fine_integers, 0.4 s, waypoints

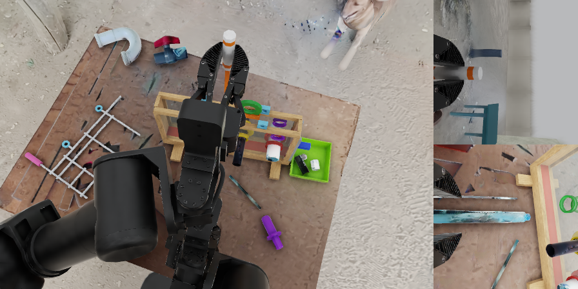R 273 102 65, 50 20 -84, 16 -98 -13, 48. L 483 121 382, 98 19 -3, 19 -98 0, 18. Camera 151 5 845, 37 15 -92, 37 -93 0
27278,10240,6523,-28563,-1727,-7929,4791,48320,12051,38186,-21512,-2036,-20977,1799

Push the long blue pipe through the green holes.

25861,10461,5167,-29034,-1668,-6295,4782,48316,12074,38197,-21537,-2013,-20949,0
